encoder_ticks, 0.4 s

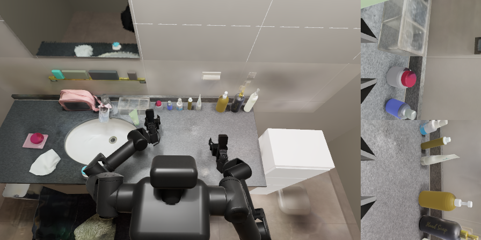R joints 25 -26 -6 -147 -45 54 -30, 382 -241 139, 84 3 -54, 3 -100 0, 51. L joints -27 35 -46 -106 69 21 63, 544 161 101, 83 13 -54, 17 -99 2, 51. Camera -96 -19 1235, 48 0 -87, 3 -100 2
2337,1756,1980,376,1531,2663,1707,51,1745,2451,1522,844,2829,2289,2766,51

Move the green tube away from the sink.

2337,1756,1980,376,1531,2663,1707,51,1959,2445,1712,772,2744,2289,2809,51
